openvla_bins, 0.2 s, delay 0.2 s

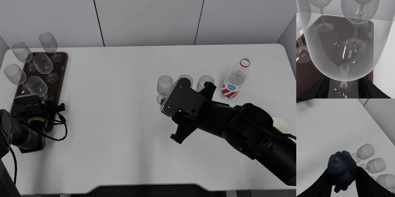R 65 18 600, -42 -14 90, 55 -82 14, 27. L -382 -1 937, -16 -60 78, 98 -16 8, 35. Camera 866, 0 -47 -88

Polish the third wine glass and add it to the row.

128 128 128 128 128 128 0 128 128 128 128 128 128 90
